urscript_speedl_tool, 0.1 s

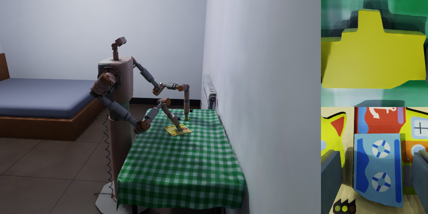R 150 841 1806, 53 82 20, 39 -2 -92, 45. L 235 847 2033, 2 100 -2, -10 -2 -99, 63. Camera 863, 0 34 94, 100 0 0

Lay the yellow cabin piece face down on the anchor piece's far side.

speedl(in_tool([-0.005, -0.005, 0.001, 0.02, 0.04, -0.04]), a=5) # right
rq_move(110) # right
speedl(in_tool([0.000, 0.000, 0.000, 0.00, 0.00, 0.00]), a=5) # left
rq_move(57) # left
